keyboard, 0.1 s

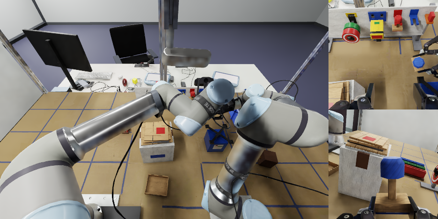R 258 685 603, -94 31 -15, -23 -24 94, 47. L 162 508 497, 0 80 60, 100 0 -1, 56. Camera 926, 0 73 68, 100 0 0

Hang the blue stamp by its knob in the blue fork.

R> a17 r11 s6 k3 e2 j3 x40 L> x1
